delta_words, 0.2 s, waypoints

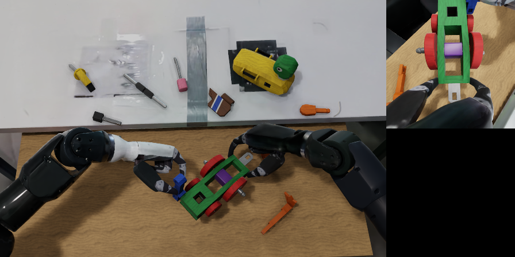R 108 876 313, -41 83 -36, -66 0 75, 52, tips 0 96 172, 1 165 187, -13 98 116, -31 103 119, -51 105 116. L -28 832 247, 67 26 -69, 64 25 72, 11, tips 37 96 172, 37 128 181, 37 94 119, 53 96 115, 70 102 111. Camera 905, 0 91 42, 100 0 0

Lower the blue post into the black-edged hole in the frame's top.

R left 29 down 23 away 4 ccw 2 tipright 1 close 51t501498501i500499500 L right 0 tipaway 0 close 11t500500500i500500500l500500500
